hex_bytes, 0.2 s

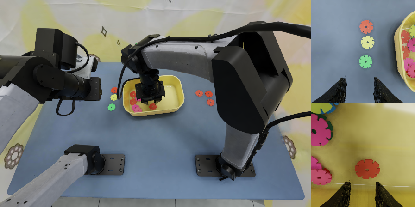R -27 493 246, 0 100 -10, 99 1 14, 29. L -212 392 236, 0 91 41, 100 1 -1, 32. Camera 538, -1 90 44, 100 2 0

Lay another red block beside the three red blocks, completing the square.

8137F97897F98A27FA8CC800800800800800800A7B
